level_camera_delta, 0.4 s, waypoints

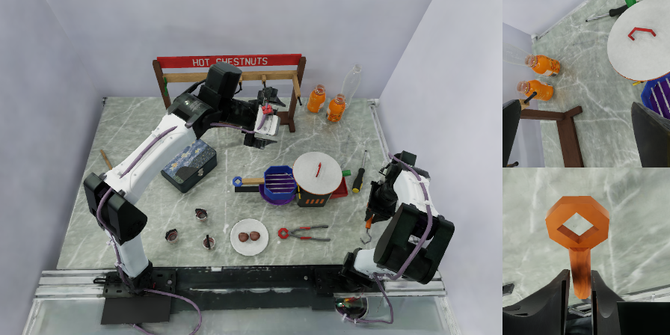R 404 885 362, 4 99 9, 93 -1 -36, 14. L 85 599 498, 93 36 5, -19 60 -78, 88. Camera 953, 3 85 52, 100 -3 0

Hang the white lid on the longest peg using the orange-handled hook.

R484464520528498486486 L500500500500500500501
